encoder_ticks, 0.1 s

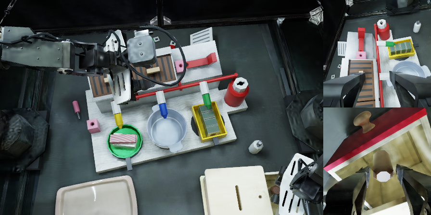R joints 46 -6 38 -1 56 -103, -202 -269 78, 0 0 -100, -87 49 0, 36. L joints 0 -11 18 22 42 -12, 57 40 263, 24 -65 -72, -97 -10 -23, 39. Camera -283 18 805, 42 0 -91, -5 -100 -2
2572,1983,2484,2042,2687,878,36,2049,1922,2258,2298,2524,1908,39

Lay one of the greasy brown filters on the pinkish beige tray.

2573,1968,2475,2042,2713,879,36,2050,2014,2141,2327,2652,1903,38
